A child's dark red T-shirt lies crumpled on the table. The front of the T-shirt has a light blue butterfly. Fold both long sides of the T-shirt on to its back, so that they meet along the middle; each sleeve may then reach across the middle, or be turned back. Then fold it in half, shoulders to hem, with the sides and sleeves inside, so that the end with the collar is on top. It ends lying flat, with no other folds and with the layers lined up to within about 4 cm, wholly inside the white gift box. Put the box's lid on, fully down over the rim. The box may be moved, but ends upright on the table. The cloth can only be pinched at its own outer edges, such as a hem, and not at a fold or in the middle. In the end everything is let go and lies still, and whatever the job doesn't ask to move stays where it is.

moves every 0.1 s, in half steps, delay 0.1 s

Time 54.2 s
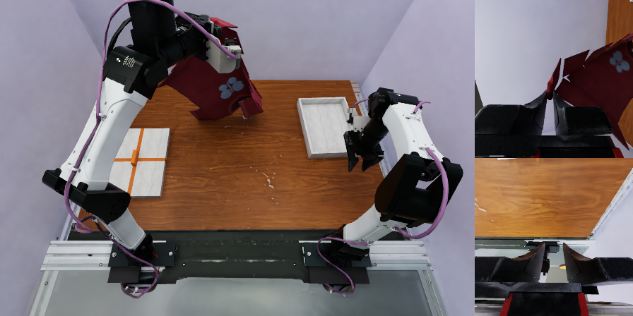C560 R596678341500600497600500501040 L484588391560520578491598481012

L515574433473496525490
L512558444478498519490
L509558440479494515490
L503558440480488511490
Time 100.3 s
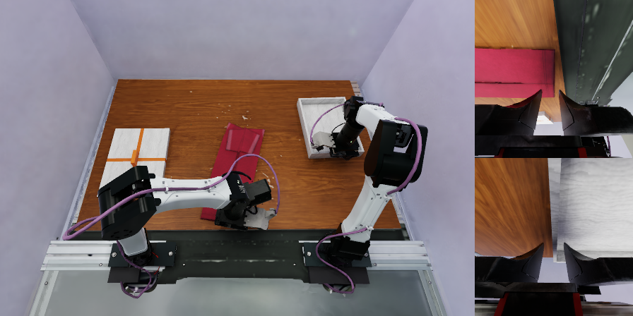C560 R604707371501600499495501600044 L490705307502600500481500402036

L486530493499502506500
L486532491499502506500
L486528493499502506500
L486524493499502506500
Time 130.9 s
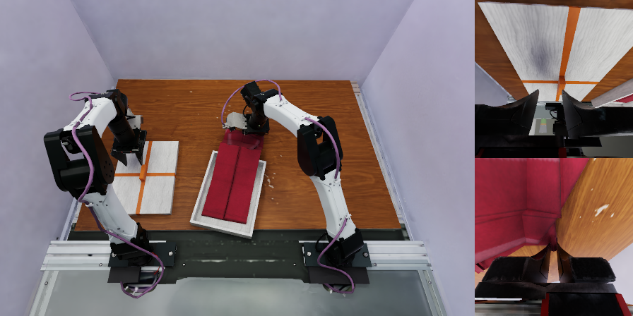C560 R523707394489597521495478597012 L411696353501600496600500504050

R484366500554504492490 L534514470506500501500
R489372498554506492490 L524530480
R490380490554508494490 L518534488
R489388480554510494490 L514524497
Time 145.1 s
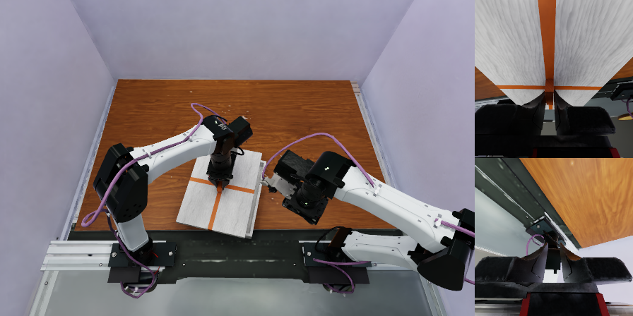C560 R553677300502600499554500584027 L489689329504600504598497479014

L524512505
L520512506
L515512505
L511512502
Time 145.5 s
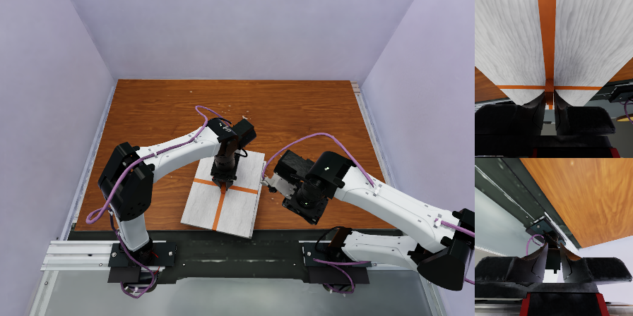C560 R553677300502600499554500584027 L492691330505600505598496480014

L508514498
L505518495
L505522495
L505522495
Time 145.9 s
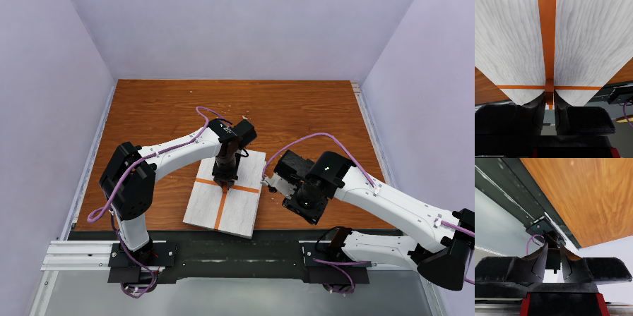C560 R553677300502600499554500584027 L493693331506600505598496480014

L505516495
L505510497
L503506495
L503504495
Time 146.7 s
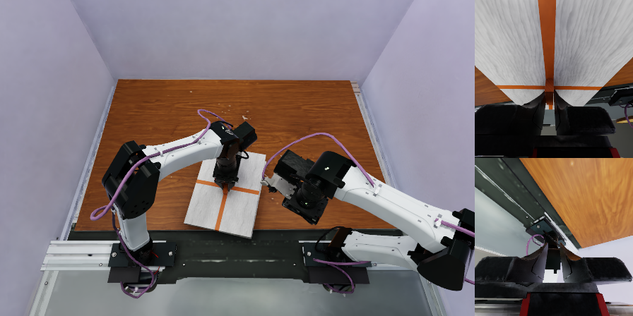C560 R553677300502600499554500584027 L494696330506600504598495480014

hold
L500494502
L500494502
L500494502
L500494502
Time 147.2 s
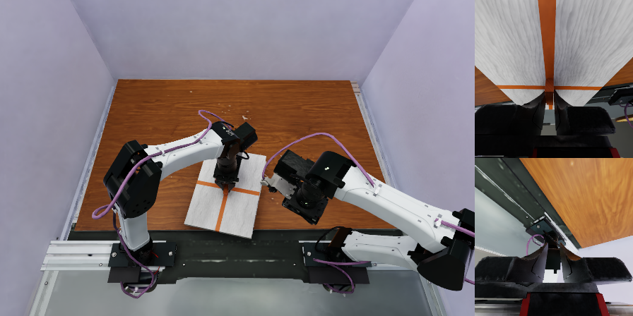C560 R553677300502600499554500584027 L494696330506600503598495480014

L500496502
hold
hold
hold
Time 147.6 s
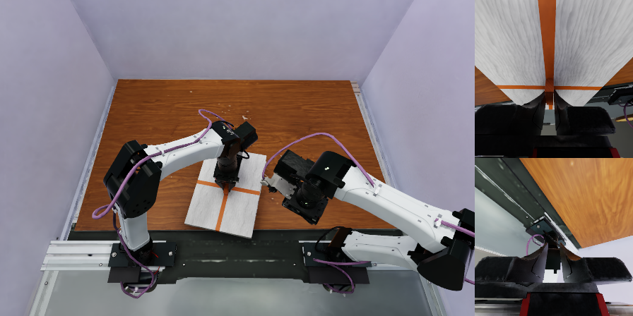C560 R553677300502600499554500584027 L494695330506600503598495480014

L505500503
L512500506
L523500509
L529502512
L522504507
L513504505
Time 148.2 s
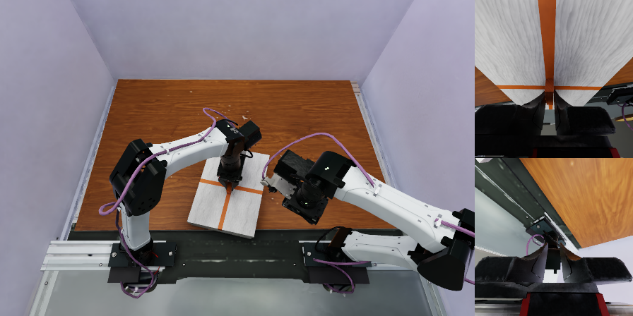C560 R553677300502600499554500584027 L497696331504600502597496478014

L508502506
L508500506
L508506506502500500490
L508512506
L505518505500498502490
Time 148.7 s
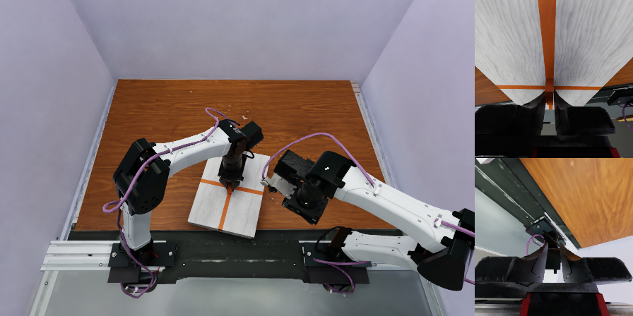C560 R553677300502600499554500584027 L497696331504600502598497478014

L505522503499500504490
L505522503
L503522503499498504490
L502520501499498504490
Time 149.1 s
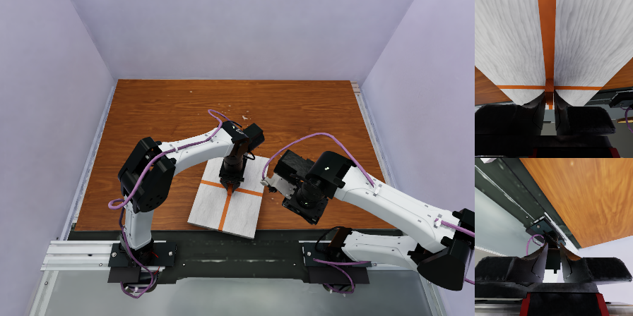C560 R553677300502600499554500584027 L497699331501600500598499478014

L502518501
L503514503
L503508503
L503508503
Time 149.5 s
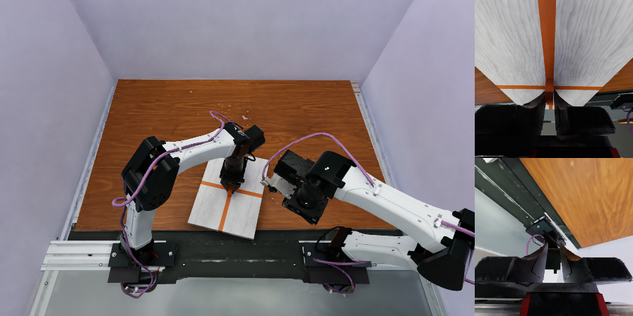C560 R553677300502600499554500584027 L497701331500600499598500478014

L502508501
L502508501
L502508501
L500508502
L500508502
L500508502
L500508502
L500508502
L500506502
L500506502
L500506502
L500506502
L500506502
L501506512
L499504523
L500502537
L501502547
L502500553
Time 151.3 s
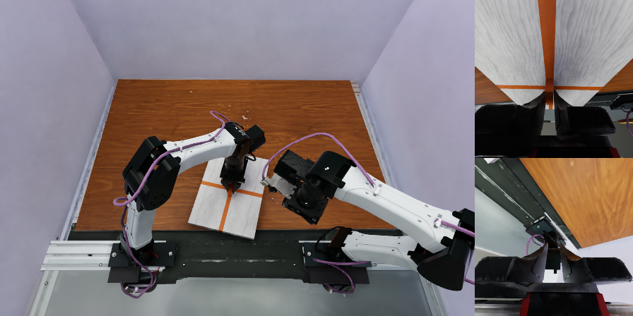C560 R553677300502600499554500584027 L497701332499600498598501478014

L499500549
L496500552506502499490
L494498553508502498490
L495498557508500500490
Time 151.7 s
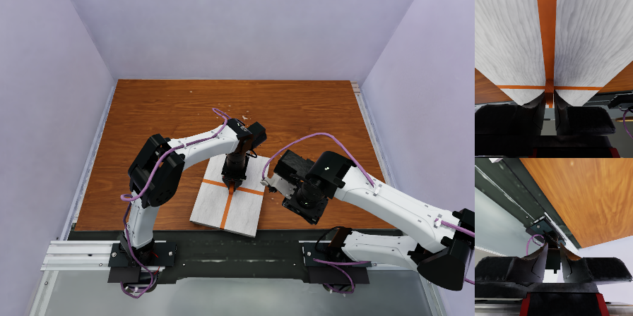C560 R553677300502600499554500584027 L498701333499600496598500478014

L493498559508500500490
L492496561510500500490
L489496560510500500490
L488496556510500500490
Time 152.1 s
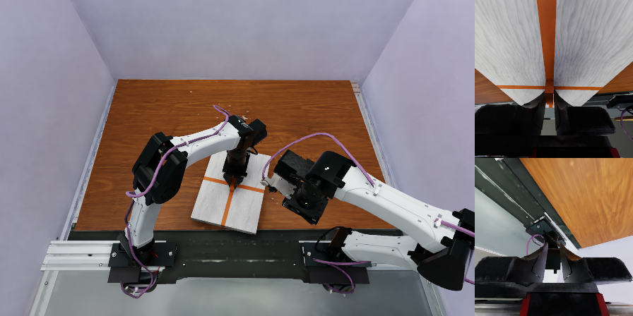C560 R553677300502600499554500584027 L499701336499600495598500478014

L487496552510500500490
L488496548510500500490
L488498544510500500490
L488496544510500500490
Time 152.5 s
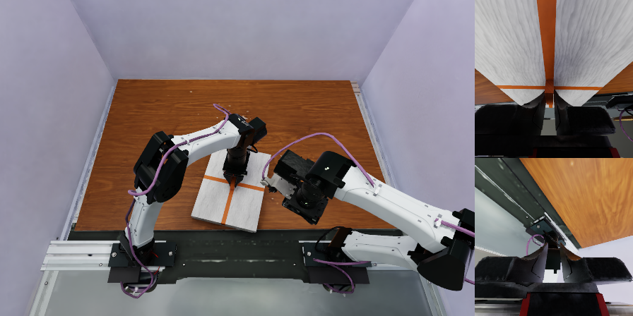C560 R553677300502600499554500584027 L499701337499600495598500478014

L488496544510500500490
L488496544510500500490
L488496544510500500490
L488496544510500500531
L488496544510500500531
L488496544510500500529
L495498532508502498500
L497498523506502499500
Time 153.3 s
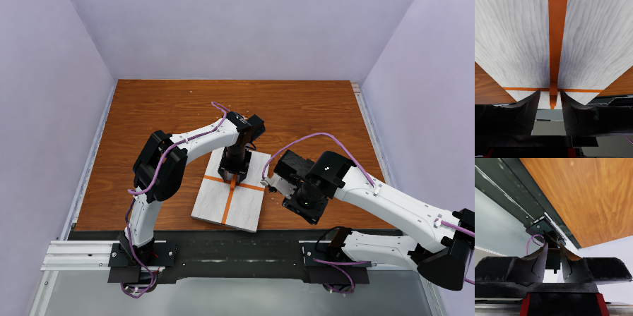C560 R553677300502600499554500584027 L498701340499600498598501479044

L495498515
L494498510
L494474510
L494448508
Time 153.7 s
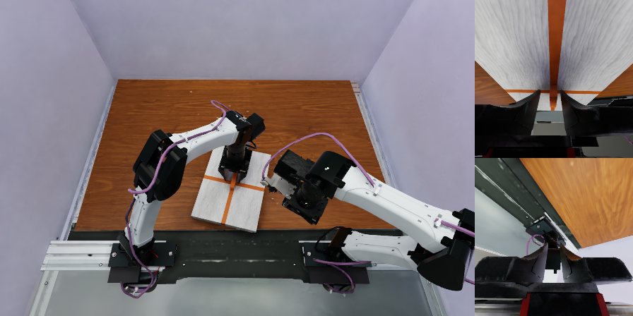C560 R553677300502600499554500584027 L498701342499600500598501478044

L482412500
L468380485
L433392466489504505500
L404404457487504505500
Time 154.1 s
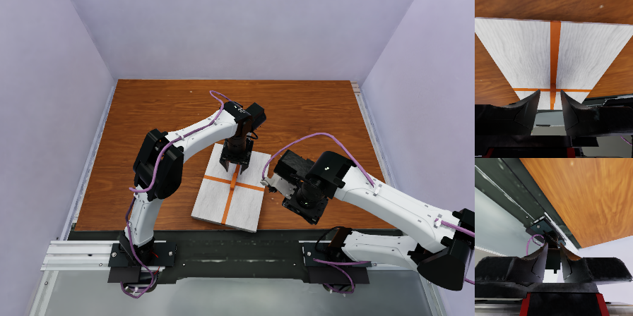C560 R553677300502600499554500584027 L499693348502600505598500479044

L392420451489504505500
L387430448489504505500
L389440448490506502500
L398450448490506502500
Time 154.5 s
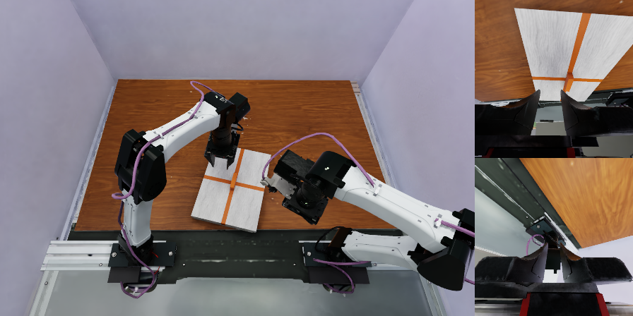C560 R553677300502600499554500584027 L485685347500600504598501481044

L396452450490506502500
L401452453490506500500
L407454452490508500500
L429460449490508500500
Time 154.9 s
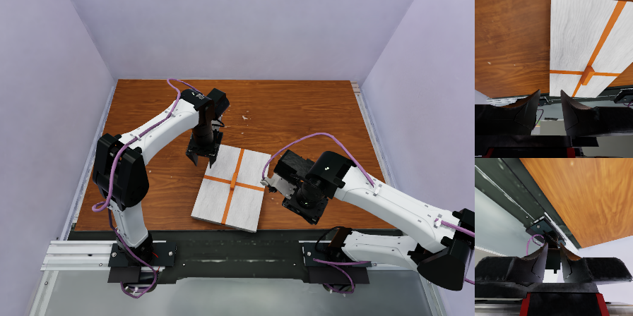C560 R553677300502600499554500584027 L473682347500600504598501481044

L441464448490508500500
L449468446490508500500
L449470448488508501500
L451468450488506501500
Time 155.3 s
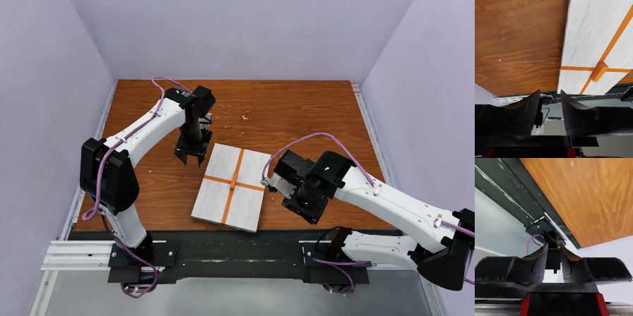C560 R553677300502600499554500584027 L465680346500600505598501480044

L458468450490506500500
L464470449489506498500
L467472446489504498500
L467472448489504498500
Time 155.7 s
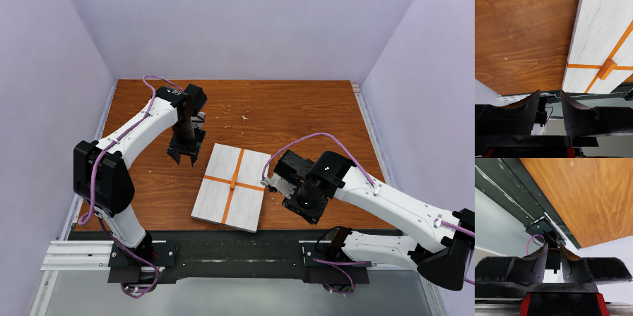C560 R553677300502600499554500584027 L460679346499600505598502480044

L470474449487504499500
L474474449487504499500
L480476449487504499500
L486476448489504498500
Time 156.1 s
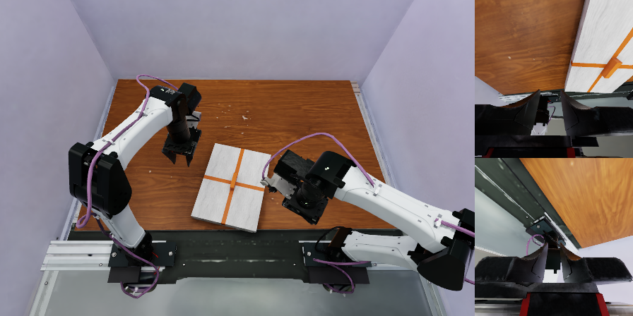C560 R553677300502600499554500584027 L457678346499600504598502480044

L490476449489504498500
L490476449489504498500
L491476451489502498500
L491478451489502498500
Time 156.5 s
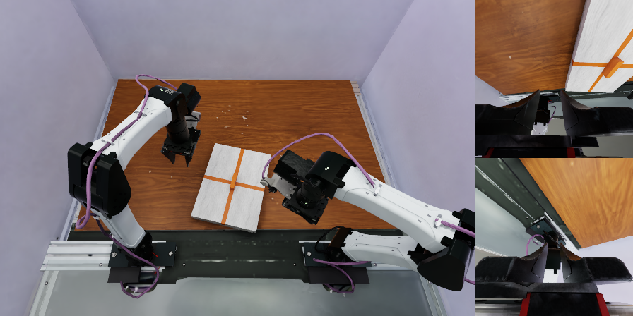C560 R553677300502600499554500584027 L456678346499600504598502479044

L492478455489502498500
L496486464491502498500
L498494476492502500500
L503502485494502499500
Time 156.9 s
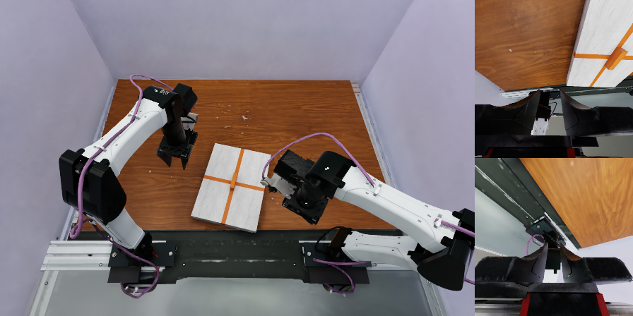C560 R553677300502600499554500584027 L455675341499600503598502479044

L505504495
L506504499
L505504503
L503504503
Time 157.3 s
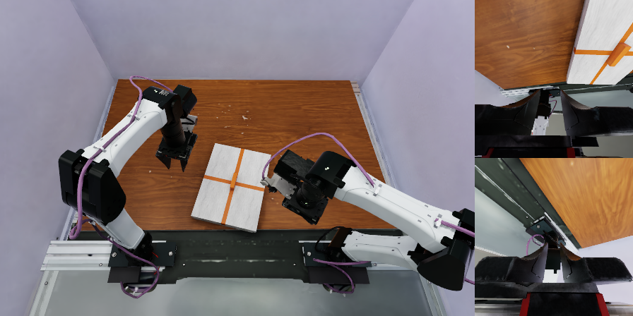C560 R553677300502600499554500584027 L454675339499600500598501478044

L501504504
L501504504
L501502506
L501502506
L503502505
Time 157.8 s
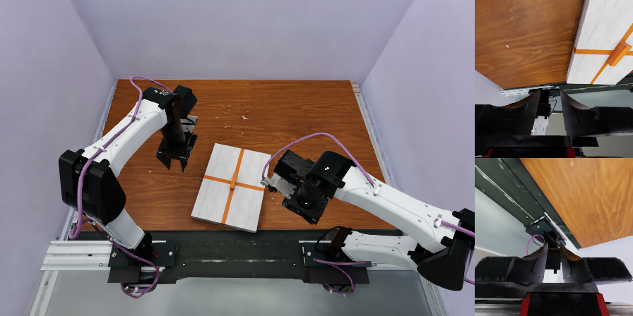C560 R553677300502600499554500584027 L454675339499600500598501478044

L503502505
L501502504
hold
hold
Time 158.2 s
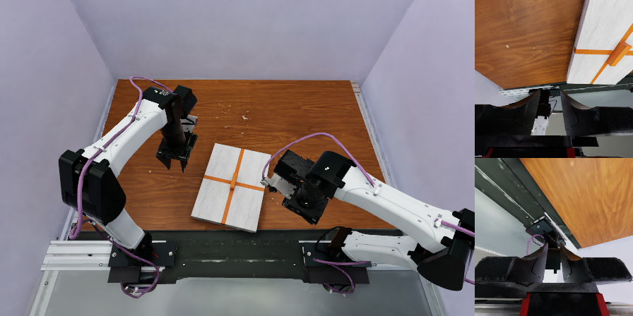C560 R553677300502600499554500584027 L454675339499600500598501478044

hold
hold
hold
hold
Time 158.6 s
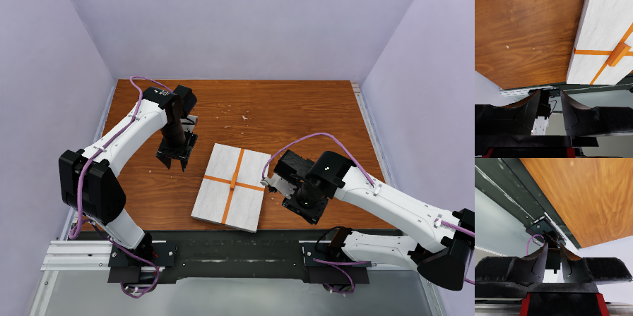C560 R553677300502600499554500584027 L455675340499600500598501478044

hold
hold
hold
hold
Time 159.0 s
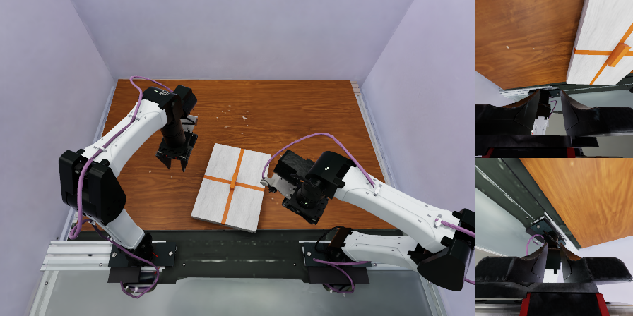C560 R553677300502600499554500584027 L455675340499600500598501478044

done
